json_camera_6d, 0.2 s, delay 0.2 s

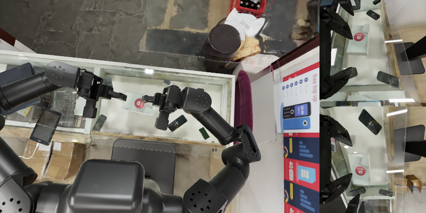R -32 -11 919, -32 8 94, -92 -25 -29, 95. L -215 -37 928, 29 20 93, -94 -14 32, 95. Camera 1006, 1 -15 -99
{"right": {"position": [-0.032, -0.011, 0.919], "rotation": [-0.213, 0.964, -0.157, -0.923, -0.251, -0.291], "gripper": 0.095}, "left": {"position": [-0.215, -0.037, 0.928], "rotation": [-0.193, 0.969, -0.151, -0.936, -0.136, 0.323], "gripper": 0.095}}

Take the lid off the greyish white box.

{"right": {"position": [-0.030, -0.011, 0.919], "rotation": [-0.210, 0.965, -0.157, -0.926, -0.248, -0.285], "gripper": 0.092}, "left": {"position": [-0.215, -0.037, 0.928], "rotation": [-0.192, 0.969, -0.152, -0.937, -0.135, 0.323], "gripper": 0.093}}
